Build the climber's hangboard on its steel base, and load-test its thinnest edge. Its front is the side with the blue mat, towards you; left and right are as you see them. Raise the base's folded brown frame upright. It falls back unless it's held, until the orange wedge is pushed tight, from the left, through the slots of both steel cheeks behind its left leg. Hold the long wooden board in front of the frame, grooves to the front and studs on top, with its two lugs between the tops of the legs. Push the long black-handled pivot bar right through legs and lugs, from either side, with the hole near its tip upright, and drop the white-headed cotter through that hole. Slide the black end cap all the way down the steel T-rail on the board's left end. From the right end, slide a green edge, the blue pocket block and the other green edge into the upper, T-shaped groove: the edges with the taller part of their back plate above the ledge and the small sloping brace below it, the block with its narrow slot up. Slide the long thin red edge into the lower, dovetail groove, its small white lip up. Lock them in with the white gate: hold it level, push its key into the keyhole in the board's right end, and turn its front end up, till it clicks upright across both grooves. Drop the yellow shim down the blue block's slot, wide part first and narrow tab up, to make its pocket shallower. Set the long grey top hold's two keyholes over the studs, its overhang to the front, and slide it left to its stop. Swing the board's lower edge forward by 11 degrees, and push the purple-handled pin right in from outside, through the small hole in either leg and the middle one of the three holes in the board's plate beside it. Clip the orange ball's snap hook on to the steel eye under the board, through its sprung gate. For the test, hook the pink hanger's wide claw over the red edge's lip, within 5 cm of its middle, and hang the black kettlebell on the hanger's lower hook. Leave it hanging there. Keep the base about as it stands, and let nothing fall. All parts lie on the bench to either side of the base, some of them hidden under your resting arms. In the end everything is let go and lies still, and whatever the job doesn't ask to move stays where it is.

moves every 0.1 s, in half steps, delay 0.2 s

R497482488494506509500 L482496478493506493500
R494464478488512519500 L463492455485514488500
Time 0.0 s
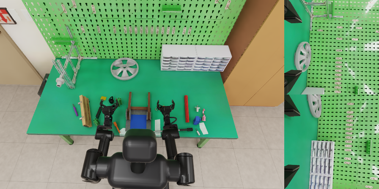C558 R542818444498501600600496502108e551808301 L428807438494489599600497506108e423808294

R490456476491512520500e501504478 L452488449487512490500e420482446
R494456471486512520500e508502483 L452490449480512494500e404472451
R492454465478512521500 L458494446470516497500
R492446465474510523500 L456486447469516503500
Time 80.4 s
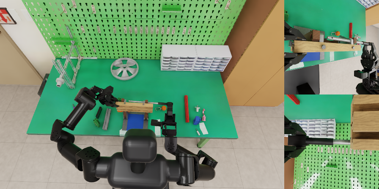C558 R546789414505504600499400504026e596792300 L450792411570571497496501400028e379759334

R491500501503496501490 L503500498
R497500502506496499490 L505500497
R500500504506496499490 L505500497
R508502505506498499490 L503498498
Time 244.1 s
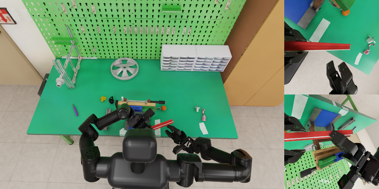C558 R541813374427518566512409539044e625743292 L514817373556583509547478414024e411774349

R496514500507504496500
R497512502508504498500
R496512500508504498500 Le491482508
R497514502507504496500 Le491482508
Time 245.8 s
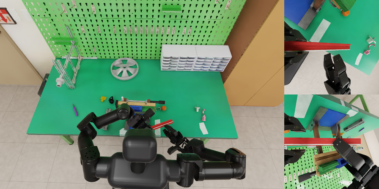C558 R536820379432516572509405529044e623751297 L513817373556583509546478414024e410771350

R482502525
R486500520
R492498514
R494498513
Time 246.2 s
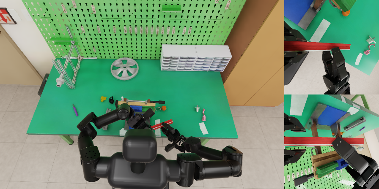C558 R533821383432515572509405529044e621754300 L513817373556583509546478414024e410771350

R492500514
R491500515
R491500515
R492500514
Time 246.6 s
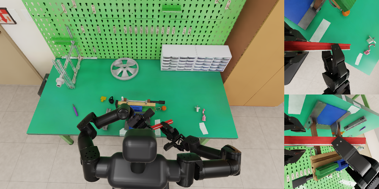C558 R530821385432515572509405529044e620756302 L513817373556583509546478414024e410771350

R496498509502500499467
R499498506502500499467
R500498504502500499476
R502498503500500500488
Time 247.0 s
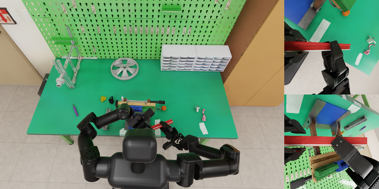C558 R529821386432515572509404528030e620757303 L513817373555583509547478414025e410771350

R502498503500500500487
R502498503500500500487
hold
hold
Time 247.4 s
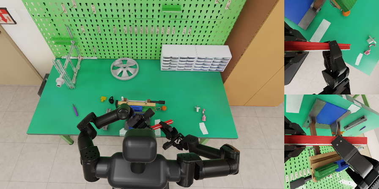C558 R529821387432515572509404528025e620757303 L513817373555583509547478414025e409771350

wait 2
L501500497500500500517
L501500497500500500517
L500500500500500500513
hold
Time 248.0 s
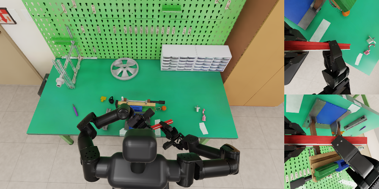C558 R529821387432515572509404528025e620757303 L513817373556583509546478414031e409771350

hold
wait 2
L483476499
L466450495
L457436498
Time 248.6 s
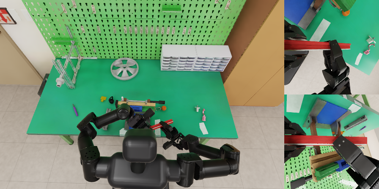C558 R530821387432515572509404528025e620757303 L513816372556583509546478414039e409770350

L456436501
L473462502
L490486506
hold
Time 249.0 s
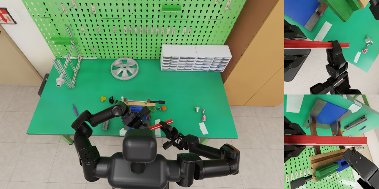C558 R530821387432515572509404528025e620757303 L505804372556582509547478414039e403765350

hold
L487492506503496486500
L477482512508490474500
R528488507507512496490 L469480514506484468500
R553476514512522493490 L471482511506486468500
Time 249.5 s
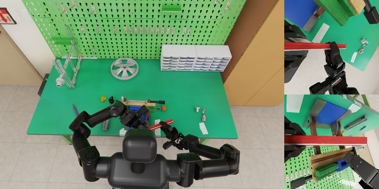C558 R530821387432515572509404528025e620757303 L504803373561579512547477414039e399766347

R539482506509516495490 L479492504505492481500
R540480508509516495490 L479496504505492481500
R554474516512522493490 L477492509506490471500
R542482512509516495490 L477500505503490482500
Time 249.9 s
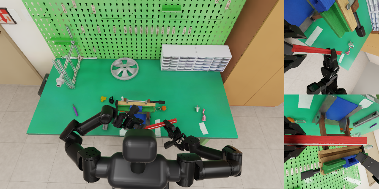C558 R537817389441512580508402521025e621754300 L500799376573565521548472417039e387771335

R538482516507516496490 L479508501501492483500
R550476528511522495490 L480504510506490475500
R542478523510518496490 L475514506503490482500
R538482528507516496490 L480520498501492483500
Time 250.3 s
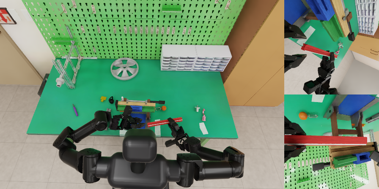C558 R547813393453509588506401513025e622752298 L496797378581550529549468419039e379772323

R546478540510520494490 L480520505503492477500
R544476541510518494490 L479526504502492480500
R536476539510514496490 L479530504501492483500
R535478537510514496490 L483526503501492483500
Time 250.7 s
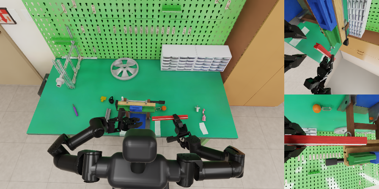C558 R556809400466505594503400506025e622752299 L492799380586536535548464420039e374772312

R530480533510514496490 L483526503501492486500
R523484526507510496490 L488522503500494488500
R518488522505508497490 L489518502499496491500
R513492513 L489516502501496490500
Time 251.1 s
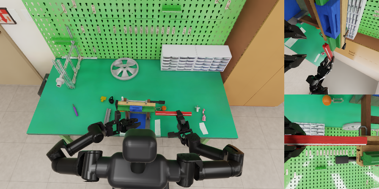C558 R564805407476500597500400500025e622753300 L489803382588524541548459422039e373774305

R503496505 L490516504503496489500
L490518504501496490500
L492516502501496490500
L492516502501496490500
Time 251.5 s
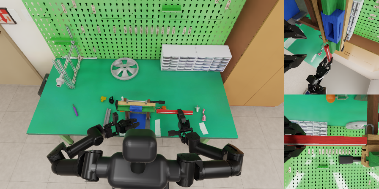C558 R565804408478499597499400499025e621754301 L487805383588518544547458422039e373776302

L491516501500496488500
L494512501500496493500
L497510499
hold
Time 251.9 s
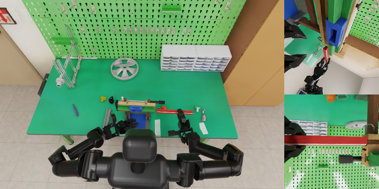C558 R565804408478499597499400499025e621754301 L485807383588511546546455423039e375778300

hold
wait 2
R494500501
R487500501
R484500501
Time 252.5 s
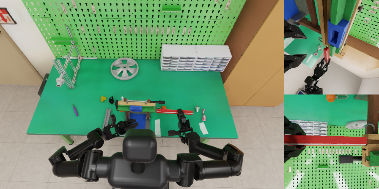C558 R565804408478499598499400499025e621754301 L485808383588511547546455423039e375779299

R483502499
R487502498
R489502497
R492504498
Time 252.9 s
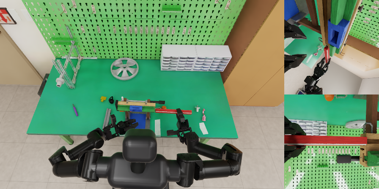C558 R563804409478498598499400498025e621755302 L485808383588511547546455424039e375779299

R492504498
R493504497
R492504495
R492504495
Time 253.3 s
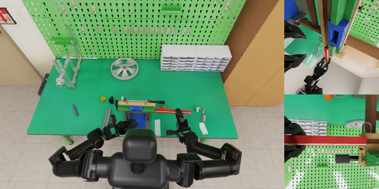C558 R562804409478498598499400498025e620756303 L485808383588511547546455424039e375779299

R491504494
R491504494
R491506494
R490506495
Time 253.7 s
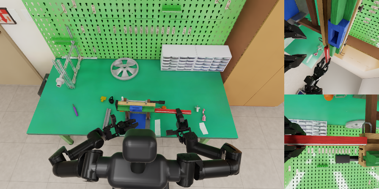C558 R562803409479498598499400498025e620756303 L485808383588511547546455424039e375779299

R488504496
R486504497
R485504498
R485504498
R485504498
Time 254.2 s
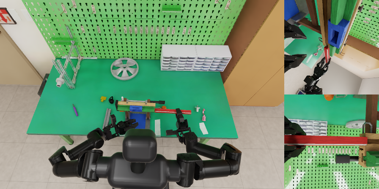C558 R562803409479498598498400498025e620756303 L485808383588511547546455424039e375779299

R486504497
R485504495
R485504495
R485504495
R485504495
R485504495
R485504495
R485504495
R485504495
R485504495
R485504495
R490504495
R494504494
R493504493
R493504493
R493504493
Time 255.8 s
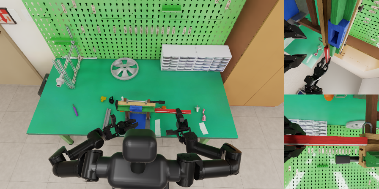C558 R562804409479498598498400498025e620756303 L485808383588511547546455424039e375779299

R493504493
R493504493
R493504493
R492504495
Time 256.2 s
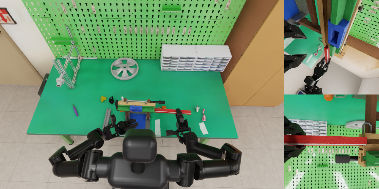C558 R562804408479498598499400498025e620756302 L485808383588511547546455424039e375779299

R492504495
R491502496
R489502497
R488502500
R487504501
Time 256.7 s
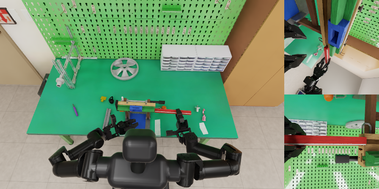C558 R562804408479498598498400498025e620756302 L485808383588511547546455424039e375779299

R487502501
R488502500
R493502500
R493502500
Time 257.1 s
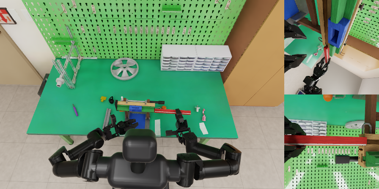C558 R561804408479499598499400498025e620756303 L485808383588511547546455424039e375779299

R493502500
R493502500
R493502500
R493502500
R493502500
R493502500
R493502500
R493502500
R493502500
R494502499
R499502498
R501500497
R502500496
R503500498
hold
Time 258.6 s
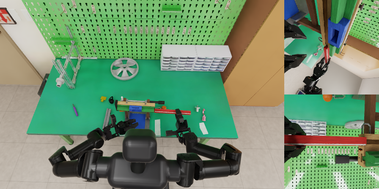C558 R561804408478499598499400498025e620756302 L485808383588511547546455424039e375779299

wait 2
R503500498
R505500497
R505500497
R506500499
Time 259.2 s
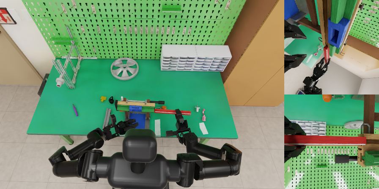C558 R561804407477499597499400499025e621756302 L485808383588511547546455424039e375779299

R504500500
R504500500
R504500500
hold
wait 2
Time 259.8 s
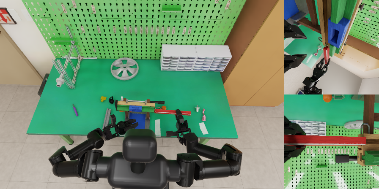C558 R561804407478499597499400499025e621755302 L485808383588511547546455424039e375779299

hold
R500500500504500500490
R500500500509500499490
R498502501
R496502500
R494498501
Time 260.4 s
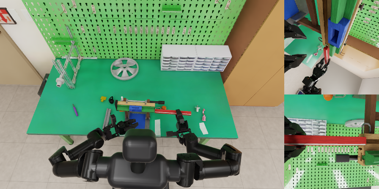C558 R562804407478496597499400496025e620756302 L485808383588511547546455424039e375779299

R494498501
R494498501
R494500501
R494498501
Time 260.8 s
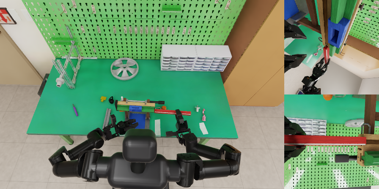C558 R561804407478495597499400495025e620757302 L485808383588511547546455424039e375779299

R493498500
R493500500
R491500501
R491500501
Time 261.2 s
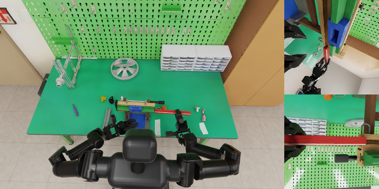C558 R561804407478495598499400495025e620757303 L485808383588511547546455424039e375779299

R496498500
hold
hold
hold
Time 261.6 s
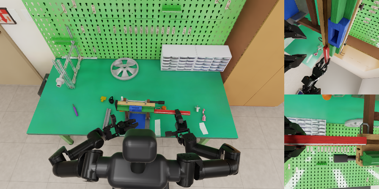C558 R560804407478495597499400495025e620758303 L485808383588511547546455424039e375779299

R484500501501500502504
R471500502
R458500500
R450500498
R471500499
R478500499
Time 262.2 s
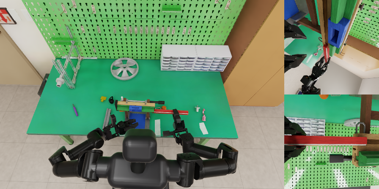C558 R555804407479495598499400495025e618760305 L485808383588511547546455424039e375779299

R481500500
R479500501
R482500502
R488500500
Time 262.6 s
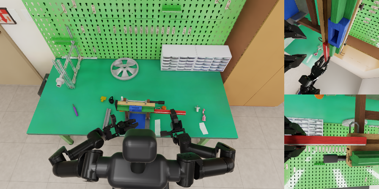C558 R551804407478495597499400495025e617763307 L485808383588511547546455424039e375779299

R490500499
R487498501
R484498501
R490500499
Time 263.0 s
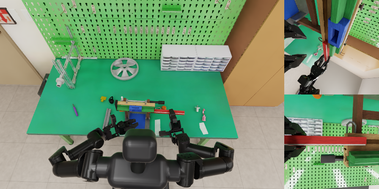C558 R549804408478495597499400495025e616764308 L485808383588511547546455424039e375779299

hold
hold
hold
R477498500500498500507
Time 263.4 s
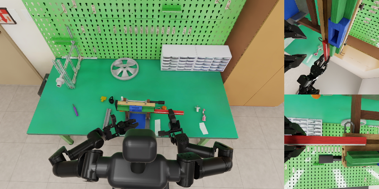C558 R547804408478495597499400495025e615766309 L485808383588511547546455424039e375779299

R454498502
R440500502
R440500502
R440500502
R445500503
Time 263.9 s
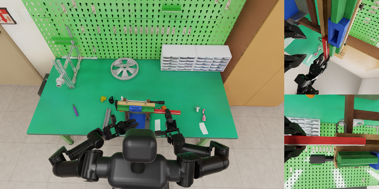C558 R540804408478495597499400495025e611770312 L485808383588511547546455424039e375779299

R462500502
R471498502
R473498502
R473500502
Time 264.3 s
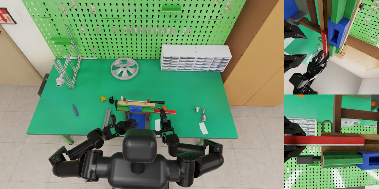C558 R530804408478495597499400495025e606775316 L485808383588511547546455424039e375779299

R478498502
R482498502
R488498500
R489498502
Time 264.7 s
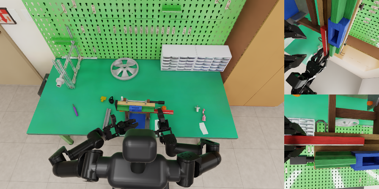C558 R526804408478495597499400495025e603777318 L485808383588511547546455424039e375779299

R487498501
R482498502
R488498500
R494498501
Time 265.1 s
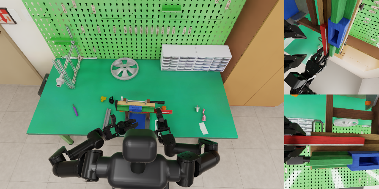C558 R524804409478495597499400495025e601778320 L485808383588511547546455424039e375779299

hold
hold
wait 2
R500498500500500500514
R500500500500500500512
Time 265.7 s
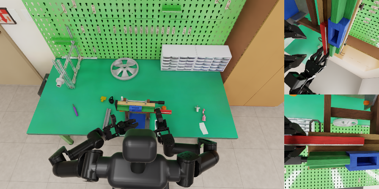C558 R523804409477495597499400495025e601779320 L485808383588511547546455424039e375779299

R500500500500500500509
hold
hold
hold
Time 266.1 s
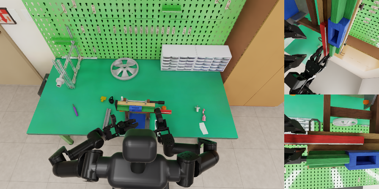C558 R523804409477495597500400495036e601779320 L485808383588511547546455424039e375779299

hold
R506502482
R510504466
R511506456
R509508454
R521502454509490506500
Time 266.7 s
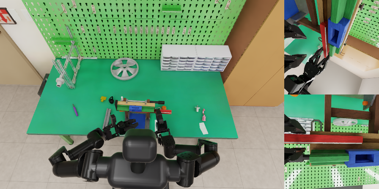C558 R524804405477495597499400494036e602778318 L485808383588511547546455424039e375779299

R531500455516478514500
R553504465516474511500
R557502470517472508500
R561504481513470499500
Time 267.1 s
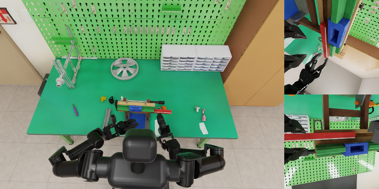C558 R527802396467485593508401486036e609774310 L485808383588511547546455424039e375779299

R561504488511468491500
R563498496509468485476
R564498501506468482476
R565498507502470480470
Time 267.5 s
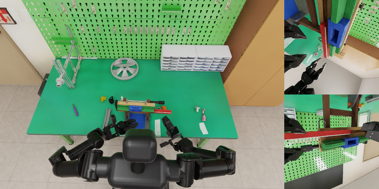C558 R536803391446477581513403481033e618762303 L485808383588511547546455424039e375779299

R566496511498470478483
R563496527490472480493
R561498542485474483500
R537498564485480491500
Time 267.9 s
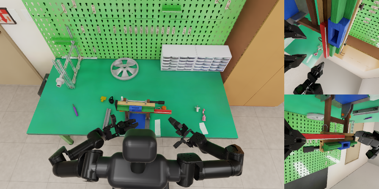C558 R547804391425487565505401485000e621752302 L485808383588511547546455424039e375779299

R516498579483486496500
R501496563487490498500
R482494535
R463498513
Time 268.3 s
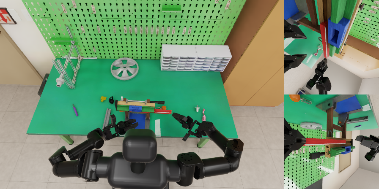C558 R553805401416499555500400499000e620753309 L485808383588511547546455424039e375779299

R450498503
R449500501
R448500499
R448500499
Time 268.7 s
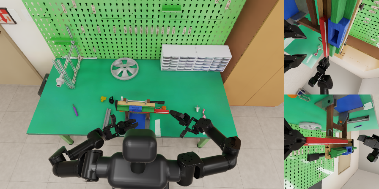C558 R546805405416501554499400499000e618755312 L485808383588511547546455424039e375779299

R450500498
R450500498
R448500499
R448500499
